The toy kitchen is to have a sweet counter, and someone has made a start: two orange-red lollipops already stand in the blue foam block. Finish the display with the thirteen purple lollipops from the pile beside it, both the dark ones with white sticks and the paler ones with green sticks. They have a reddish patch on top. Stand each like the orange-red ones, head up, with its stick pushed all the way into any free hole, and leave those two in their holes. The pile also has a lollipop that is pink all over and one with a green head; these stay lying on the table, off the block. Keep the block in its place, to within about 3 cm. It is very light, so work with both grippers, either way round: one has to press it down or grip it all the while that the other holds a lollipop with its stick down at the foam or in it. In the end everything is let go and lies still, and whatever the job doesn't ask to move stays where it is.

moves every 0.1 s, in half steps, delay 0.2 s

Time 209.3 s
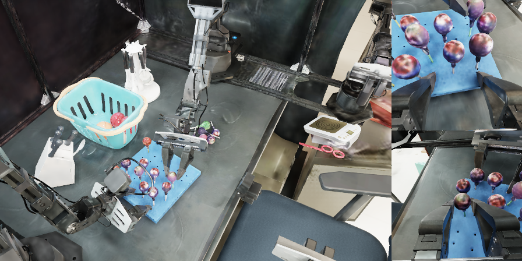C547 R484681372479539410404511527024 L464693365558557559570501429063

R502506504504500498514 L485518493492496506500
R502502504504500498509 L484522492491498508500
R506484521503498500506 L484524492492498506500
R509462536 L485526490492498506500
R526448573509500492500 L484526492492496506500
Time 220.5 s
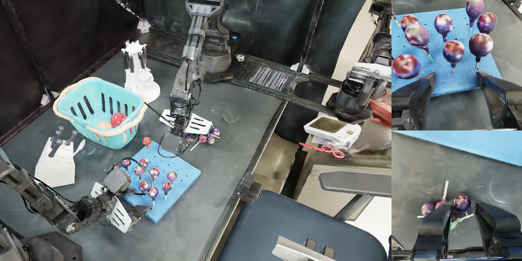C547 R494691416509599512407503538025 L464693365558557558570501429063

R479436475403534508490 L485522493492498506500
R484454479410532514490 L484524492492498506500
R484460479417532520490 L486524491492498506500
R482468478424530526490 L485524493492496506500
R483472476431530531490 L486522491492498506500
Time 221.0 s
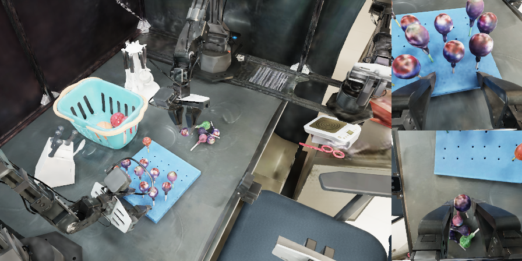C547 R491675409495581442417529547025 L464693365558557558570501429063

R483480473440528536490 L485520493492498506500
R476486473444530540490 L484520492492496506500
R473504467452530543490 L486518491492496506500
R470518465458532548490 L486518491492498506500
R471530466465530546490 L484520492492498506500
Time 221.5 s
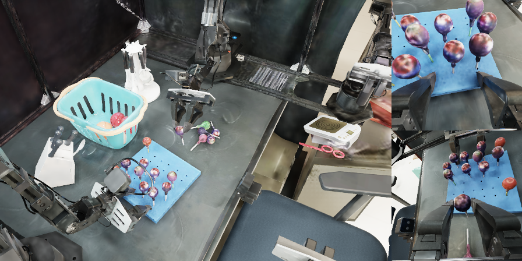C547 R486667401463538415419531550025 L464693365558557559571501429063

R471532463468528546490 L485524493492498506500
R469536462479522532490 L485524493492498506500
R472540462488516521490 L486524491492498506500
R482532478495508509490 L485522493492496506500
R490522490 L485520493491496508500
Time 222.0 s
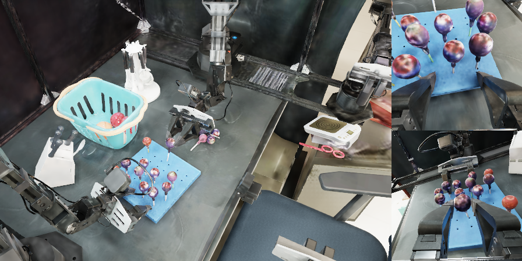C547 R480673394440506420423522559025 L464693365558556559570501429063

R497514497 L485520493491496508500
R497514497 L485522493492496506500
R498512499 L485522493492498506500
R498512499 L485522493492498506500
R498510499 L486522491492498506500
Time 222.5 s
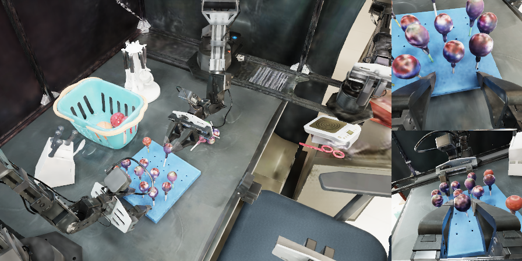C547 R479674392440505421423521560025 L464693365558557559571501429063

R497506500 L485522493492496506500
L486520491492498506500
L485522493492496506500
L485522493492496506500
L485522493492496506500
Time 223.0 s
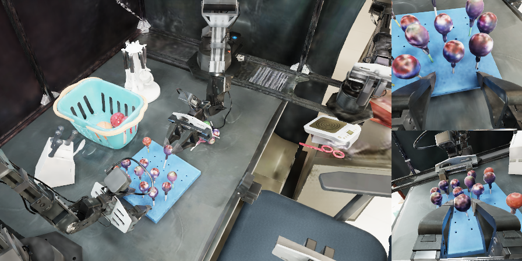C547 R479675392440505420423521560025 L464693365558557558570501429063

L485522493492498506500
L485522493492498506500
R498508499 L485522493492498506500
R500516497 L486522491492498506500
R500518497 L485522493492496506500
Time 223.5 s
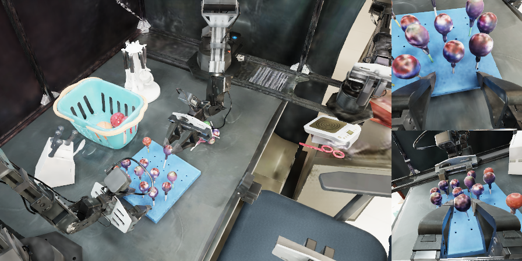C547 R479676392440505420423521560025 L464693365558557558570501429063

R498514499501502498490 L486520491492496506500
R500510500 L485520493492496506500
R500508503 L485522493492498506500
R501504506503500497490 L485524493492498506500
R503502505 L484524492492498506500
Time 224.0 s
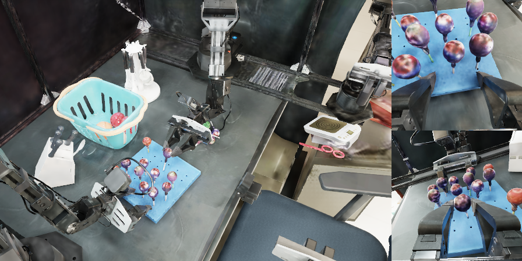C547 R479678392439505421423521561025 L464693365558557559571501429063

R502502504505500497490 L485524490492496506500
R497500503507502495490 L485522490491496508500
R495500496513506487490 L487520494491496508500
R490500490519510480490 L485522493491498508500
R489504485526516475490 L484522492492498506500
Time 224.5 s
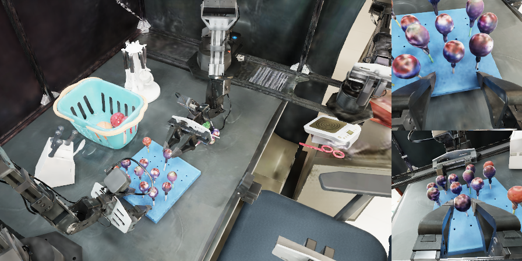C547 R479679391439511422425522562025 L464693365558557559571501429063

R487504487528518472490 L486522491492498506500
R489506488524518473490 L486520491492498506500
R490506490520514475490 L486522491492498506500
R494504495513508485490 L486522491492498506500
R497506500505504491490 L485524490492496506500
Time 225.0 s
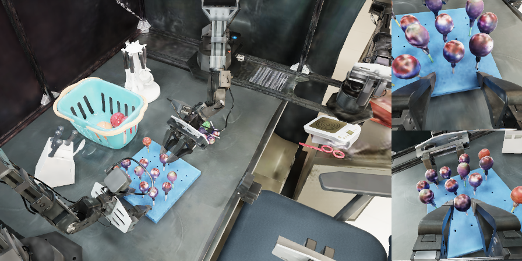C547 R476681388434536434436519574025 L464693365558557559570501429063

L486522491492498506500
L484522492491496508500
L485522493492498506500
L485522490491498508500
L484522492492498506500
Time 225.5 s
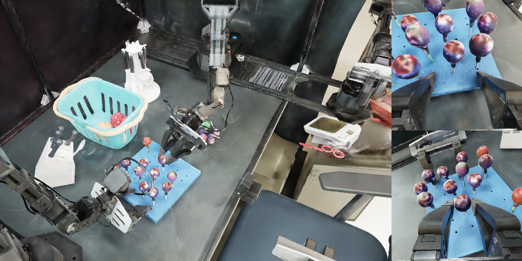C547 R475681388434539436438520576025 L464693365558557559571501429063

L486522491492498506500
L485524490492498506500
L484524492491496508500
R502504501 L485522493491496508500
L486522491491498508500
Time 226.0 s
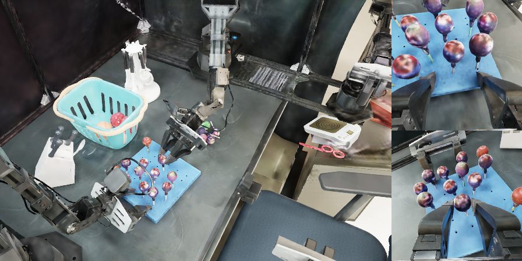C547 R475681388434539436438520576025 L464693365558556559570501429063

L484522492492498506500
L485520493492498506500
L485522490491498508500
L484520492492496506500
R502496501501500498514 L485522493492496506500
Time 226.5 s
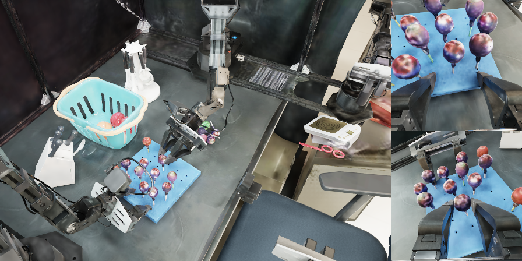C547 R475681388434539436438520576025 L464693365558557558570501429063

R502492501501500498509 L485524493492498506500
R516476516501496498507 L484524492492498506500
R530452527497492500500 L485522493492496506500
R545448537483488473500 L485522493491496508500
R556450536472482446500 L486522491491496508500
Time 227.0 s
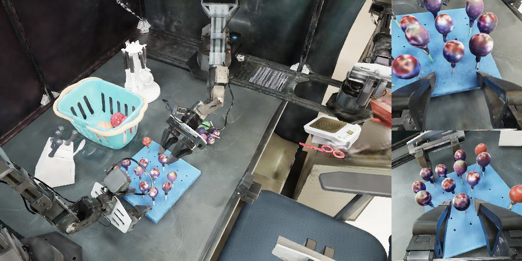C547 R476679390435541436438520576034 L464693365558556559570501429063

R555458534470484421500 L485522493492496506500
R548468537477488408500 L485520493492498506500
R543478536491496404500 L486522491492498506500
R545486534505498406500 L484522492492498506500
R546490520508498424500 L486520491492498506500
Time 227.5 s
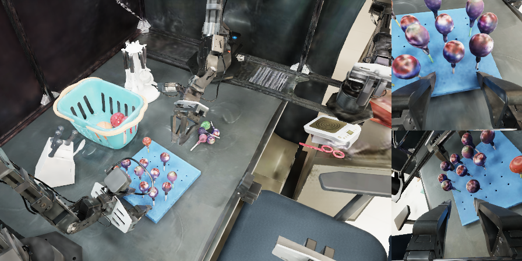C547 R487671397470556423462567563034 L464693365558557559571501429063

R529492516517506444500 L485522490491498508500
R529492516529510443500 L484522492492496506500
R528496523550516443500 L485524490492498506500
R521496528563522446500 L484524492492496506500
R526506529573528462500 L484524492491496508500
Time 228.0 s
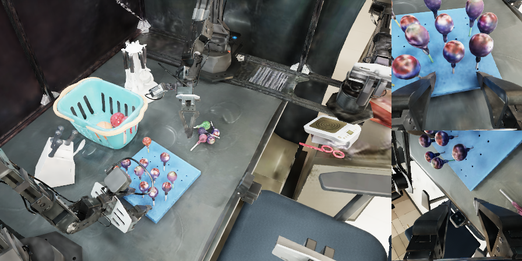C547 R495671402502576435510564576034 L464693365558557559570501429063

R527512530581534474500 L486522491492498506500
R531512531585542495500 L484524492491498508500
R536512532585546513500 L484524492491498508500
R541514529573546531500 L486522491492498506500
R540516530563546544500 L486520491492498506500
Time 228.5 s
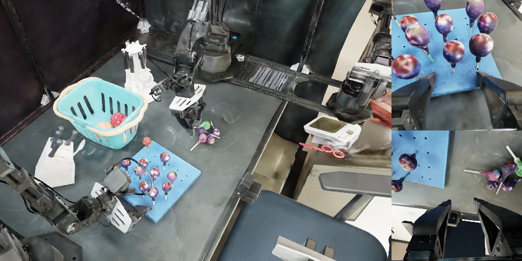C547 R500673409505599489550507586034 L464693365558556559570501429063

R537514528544538547500 L486518491491498508500
R532514524532532547500 L486518491492496506500
R520506514517516530500 L485522490492498506500
R509500505509504515500 L485522493492498506500
L484524492492498506500
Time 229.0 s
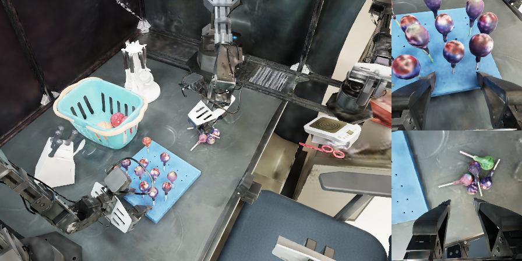C547 R508677415479595524573500568034 L464693365558557559571501429063

R498496499 L486524491492498506500
L485522493492496506500
L484522492492496506500
L485520493492496506500
L485520493492496506500
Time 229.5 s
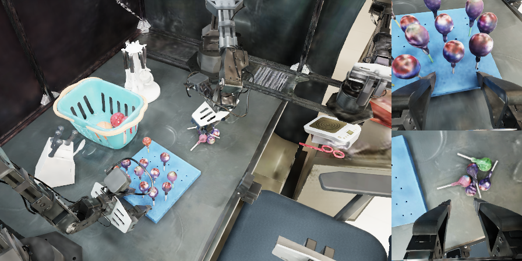C547 R508677415477594525574501568034 L464693365558557559570501429063

L485522493491496508500
L485522493492496506500
R492508522499496476500 L484524492492498506500
R480516543498496452500 L484524492492498506500
R467518553486498432500 L486522491491498508500
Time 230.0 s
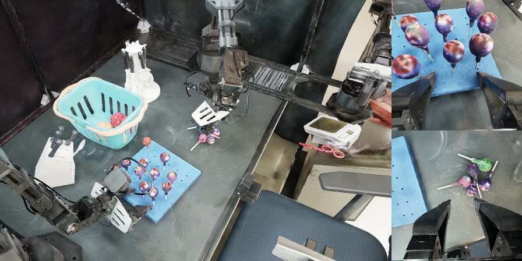C547 R509678415479595525572497569034 L464693365558556559571501429063

R461516554474504422500 L484522492491498508500
R472516544459510430500 L486520491492498506500
R481516539453516441500 L485520493492496506500
R489526535456520459500 L484522492491496508500
R495536532459524471500 L485520490491498508500
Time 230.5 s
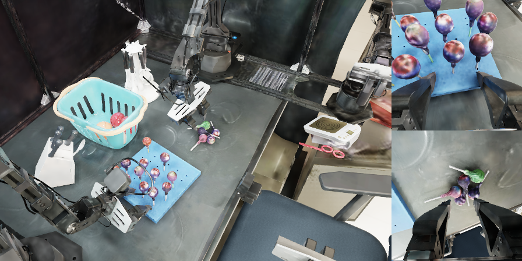C547 R501683426529595506563476574034 L464693365558557559570501429063

R506542518473518483500 L484522492491498508500
R515544504482510490500 L485522493492498506500
R514528501491504495500 L485524493492496506500
R510518503 L485524490492496506500
R508510506 L486522491492498506500
